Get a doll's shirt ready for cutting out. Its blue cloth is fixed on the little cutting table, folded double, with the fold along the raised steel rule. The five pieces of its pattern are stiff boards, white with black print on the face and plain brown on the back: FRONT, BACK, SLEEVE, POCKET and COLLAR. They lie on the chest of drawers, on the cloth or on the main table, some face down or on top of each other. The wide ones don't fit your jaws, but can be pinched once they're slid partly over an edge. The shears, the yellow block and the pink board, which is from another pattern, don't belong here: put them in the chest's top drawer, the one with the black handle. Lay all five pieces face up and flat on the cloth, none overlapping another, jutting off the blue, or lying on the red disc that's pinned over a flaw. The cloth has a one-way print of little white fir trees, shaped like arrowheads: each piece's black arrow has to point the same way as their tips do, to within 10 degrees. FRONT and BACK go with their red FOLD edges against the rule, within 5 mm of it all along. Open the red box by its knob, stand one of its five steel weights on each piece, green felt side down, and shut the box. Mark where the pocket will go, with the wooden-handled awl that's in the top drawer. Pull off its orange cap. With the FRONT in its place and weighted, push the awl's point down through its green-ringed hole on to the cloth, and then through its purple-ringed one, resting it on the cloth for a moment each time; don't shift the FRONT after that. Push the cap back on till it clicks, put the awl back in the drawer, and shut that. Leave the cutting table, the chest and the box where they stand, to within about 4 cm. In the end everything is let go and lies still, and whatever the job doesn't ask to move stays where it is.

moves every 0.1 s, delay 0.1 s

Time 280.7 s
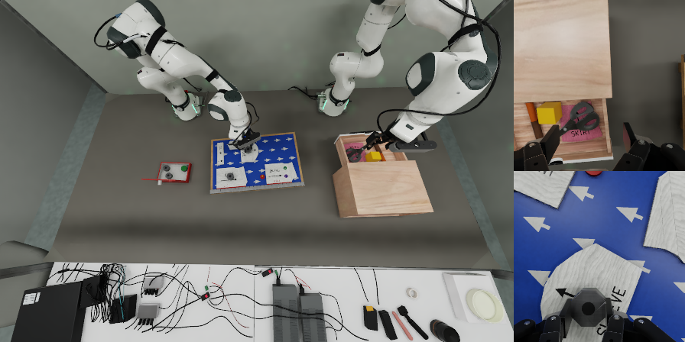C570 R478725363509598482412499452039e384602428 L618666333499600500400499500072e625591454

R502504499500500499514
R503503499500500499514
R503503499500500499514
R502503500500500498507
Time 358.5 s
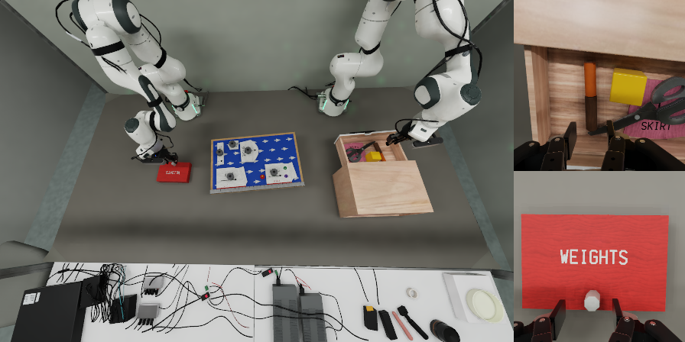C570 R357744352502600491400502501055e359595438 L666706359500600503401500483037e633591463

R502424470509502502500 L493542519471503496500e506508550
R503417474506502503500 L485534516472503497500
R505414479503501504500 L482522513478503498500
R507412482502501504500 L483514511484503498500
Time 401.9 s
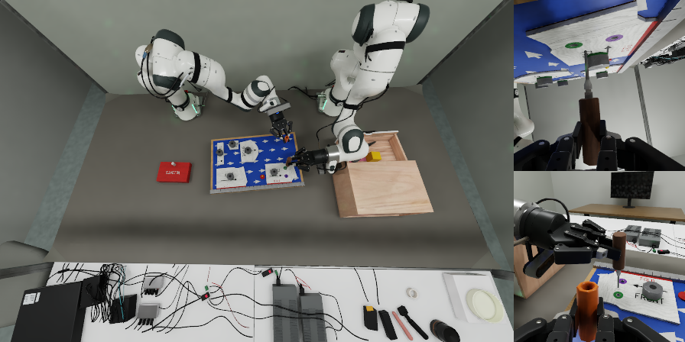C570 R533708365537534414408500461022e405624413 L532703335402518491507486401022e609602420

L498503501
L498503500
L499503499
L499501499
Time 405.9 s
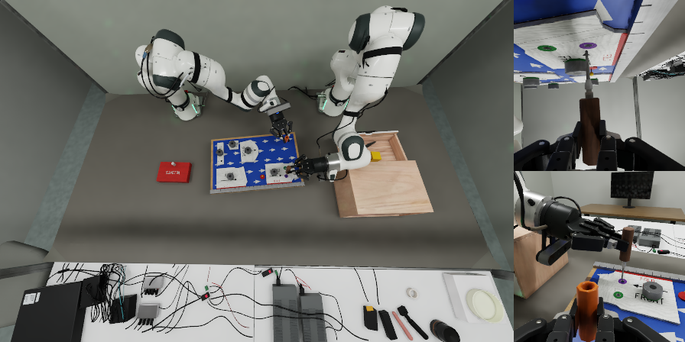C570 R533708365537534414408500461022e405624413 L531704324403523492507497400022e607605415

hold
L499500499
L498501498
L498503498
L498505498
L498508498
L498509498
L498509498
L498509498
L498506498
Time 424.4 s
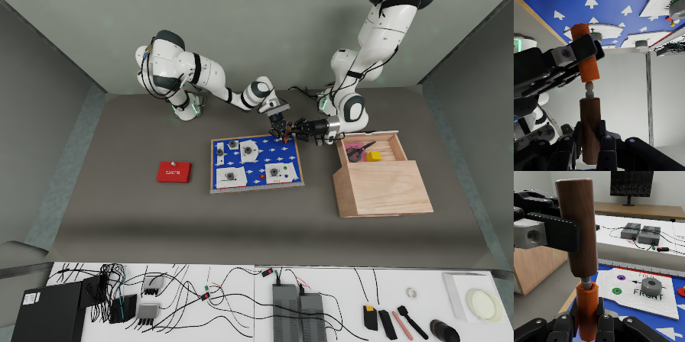C570 R532710365536535414408500461022e405624412 L530686368401509491509497400022e624591451

R502493500
R501496500
R500502502 L499505502
R499508504 L499511503
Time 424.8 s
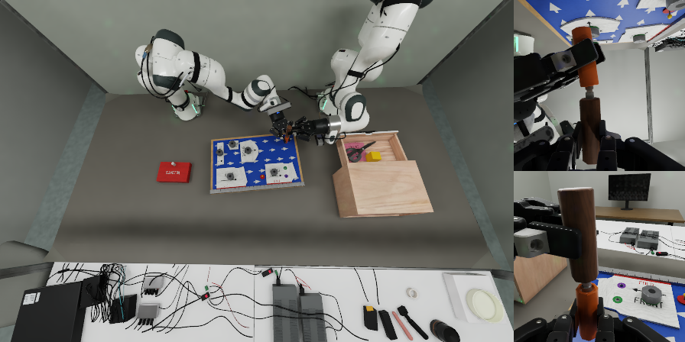C570 R533705364536533413407501462022e405624413 L531683367401507491509495401022e624591452

R498512505501498502490 L499514503502501498490
R498513505501498503490 L499516503502501498490
R498513505501498503490 L499516503503501498490
R498513505501498503490 L499516503504501498490
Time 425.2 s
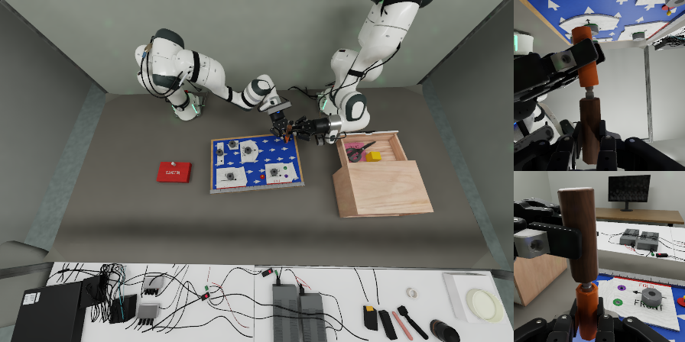C570 R533705363536533413407501462022e405623413 L531682367401507490509495401022e625591452

R498513505501498502490 L499515502506501497490
R498512504 L499515500508501497490
R497511502 L499514499509500497490
R497510500 L499513497509501497490
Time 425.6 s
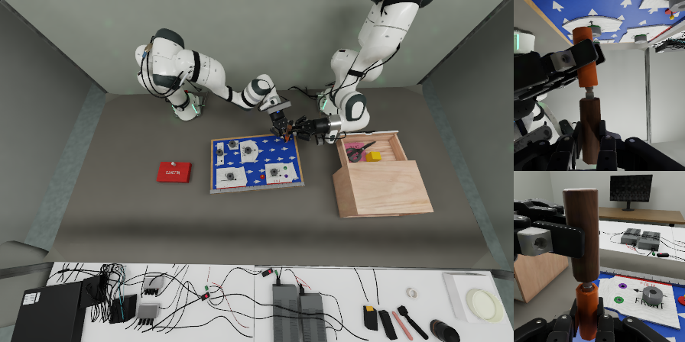C570 R533705365537533413408500461022e405623413 L531683367401507490509499400022e625591452

R497509499 L499512496509501497490
R496508498 L499511496509501497490
R496506497 L499510496509501496490
R496504496 L499513496507502496490
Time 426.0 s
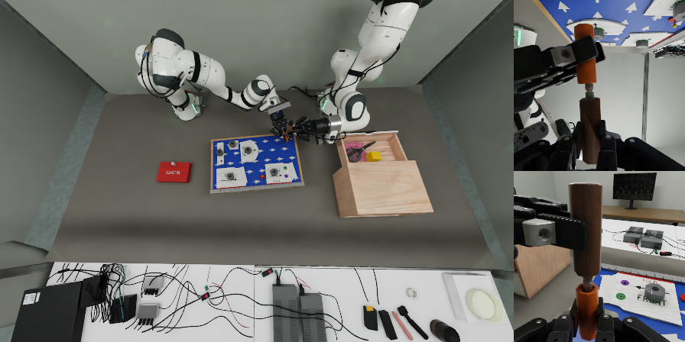C570 R534707366538534414409500460022e405623413 L531684367401508490511505401022e625591452

R497502496 L498515497505502495490
R498501497 L498516498504502495490
R498501497 L498519498503502495490
R498501497 L499521499503502494490
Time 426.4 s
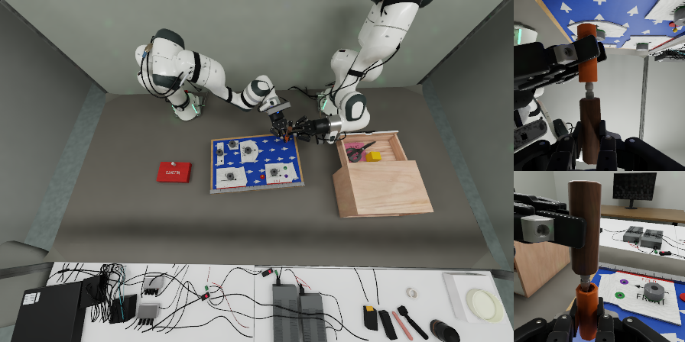C570 R533708366538534414409499460022e405623413 L531684367401509490511508401022e625591452

R498501497 L499523499503502494490
R498501497 L499525499503502493490
R498500497 L500527499503502493490
R498499497 L500528499503502493490
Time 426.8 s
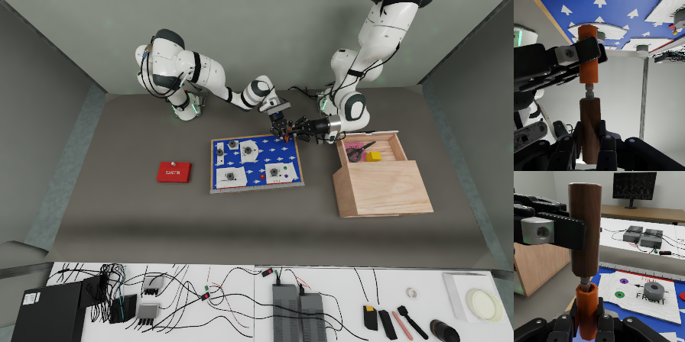C570 R533708365538534414409499460022e405624413 L531685367401510490511507401022e624591452

R499498497 L501530499503502493490
R499497497 L501532499503502493490
R499497497 L501533499503502492490
R499496497 L501536499503502492490
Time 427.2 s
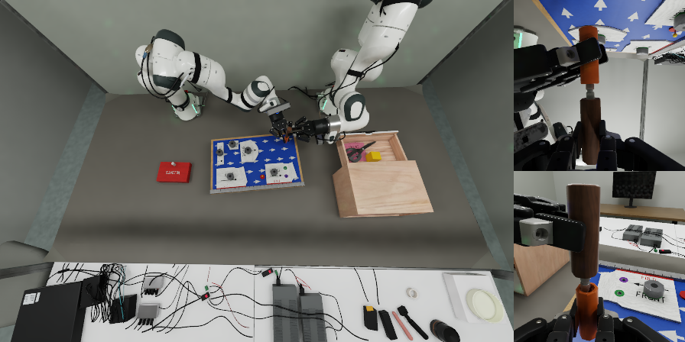C570 R533709365538535414408500460022e405624413 L531686367401511490511508401022e624591452

R499496497 L502537499503502491490
R499495497 L503538499503502491490
R499495497 L503539499503502491490
R499494497 L504540500503502491490
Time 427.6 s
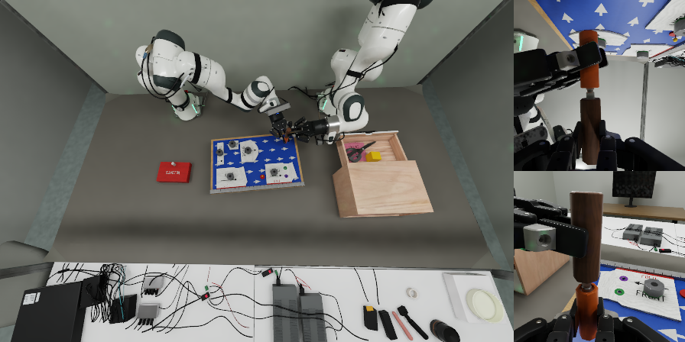C570 R533709365538535414408500460022e406624412 L531688367401513490511508401022e624591451

R499495498 L503535500502502492490
R499495498 L503531500502502493490
R499495498 L503529500501502493490
R499495498 L503529500501502493490
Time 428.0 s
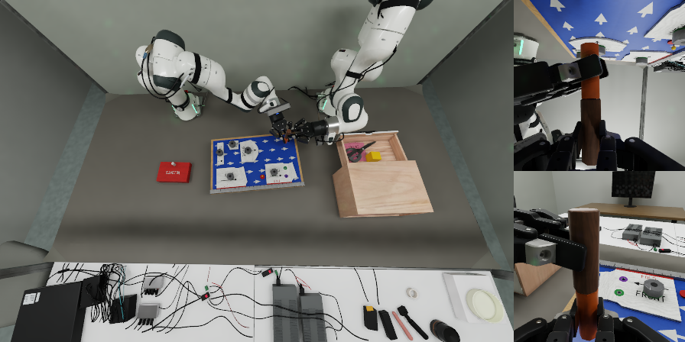C570 R533709365537535414408500460022e406624412 L531690367402515490512509401022e623591450

R499495499 L503529500502502493490
R499495499 L503529501502502493490
R500496499 L503530501502502493490
R500496500 L503530501502502493490
R500496500 L503530502502502493490
R500496500 L503531502502502493490
R500497501 L503531502502502493490
R500497501 L503525502502502493490
R500497501 L503519502502502493490
R500497501 L503514502502502493490
R500498502 L503511503502502493490
R501499503500499500528 L504512504503502493490
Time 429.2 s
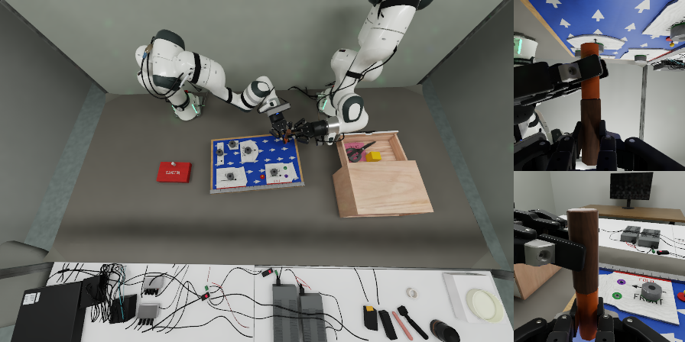C570 R532708364537534413408500461022e405624412 L531689366402515489512508401022e623591450

R501501504500499501528 L504514504503502493490
R501503504501499501528 L504516504503502493490
R501508504501499501517 L502513505503503495490
R500513504502499502500 L500510506503503497490
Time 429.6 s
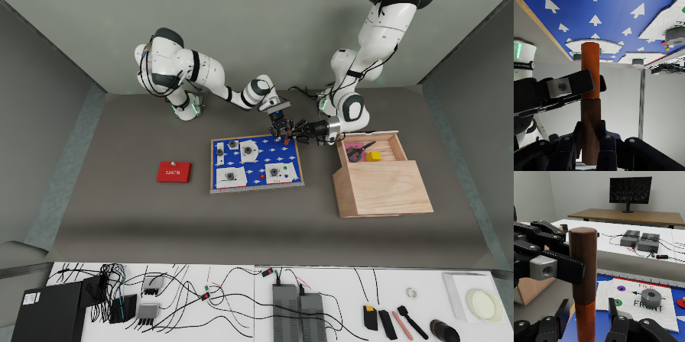C570 R533704364537532413408501461048e405623413 L532690365402518489513508401022e623591451

R499515504502499502500 L499509506503503497490
R497511509 L503500504502502498490
R495505515 L506491503
R487496526503500501500 L518473500500502498490
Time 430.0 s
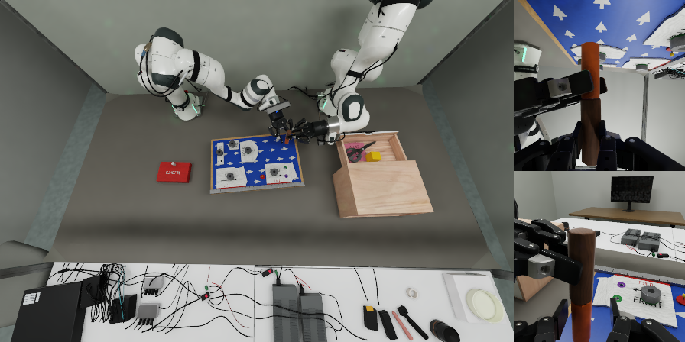C570 R532706366537533413408499460050e405622414 L532691367402520492511509401022e624591452

R479486537 L530456497498502497490
R452477525507502500500 L555458489490506490490
R428471508511503501500 L576466482483509484490
R408469488515504501500 L590480478478512479490
